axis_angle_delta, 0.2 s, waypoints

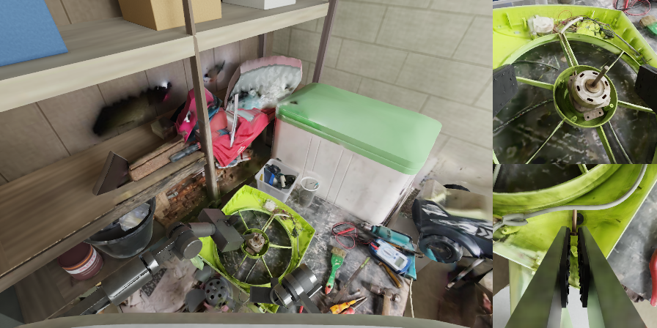R 368 -99 85, 31 -1 -95, -5 -100 -1, 5. L 576 9 213, 46 -62 -64, -80 -60 0, 94. Base. Camera 58 2 1023, 74 0 -67, 0 -100 1

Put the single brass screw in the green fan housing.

right position: 0.2 1.0 -0.8; rotation: -0.21 -0.29 0.94 3.6; gripper: 0.0
left position: 0.0 0.0 0.0; rotation: -0.85 -0.04 -0.52 0.1
base: 0.0 0.0 0.0
